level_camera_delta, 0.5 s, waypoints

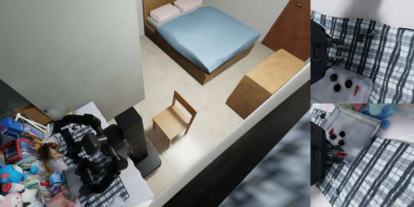R -778 1775 306, 9 98 -19, 39 14 91, 10. L -636 1793 273, -2 100 0, -63 -1 -78, 33. Camera 1846, 0 86 51, 100 0 0

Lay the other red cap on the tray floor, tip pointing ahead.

R471517452513413518490 L506512507499506498501
